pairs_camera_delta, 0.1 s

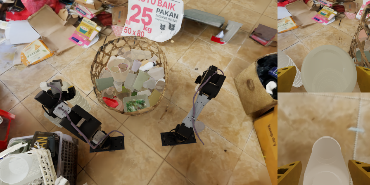R 518 -71 1224, 22 11 97, 85 46 -25, 67. L -461 -26 928, -12 -60 79, 99 -11 7, 85. Camera 1166, -1 -47 -88

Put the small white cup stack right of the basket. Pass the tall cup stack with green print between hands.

R: position x=+2 y=-1 z=+0 rotation rx=+0.3 ry=+0.7 rz=+0.2 grip=-11 | L: position x=+2 y=+4 z=+14 rotation rx=-1.1 ry=+1.7 rz=-1.4 grip=-11
